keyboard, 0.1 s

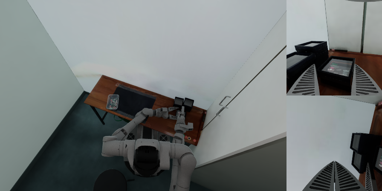R 337 1179 590, 26 14 96, 5 99 -16, 0. L 332 1347 611, 98 20 6, 5 7 -100, 101. Camera 1397, -1 85 52, 100 1 0

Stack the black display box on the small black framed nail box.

L> d2 f1 x6
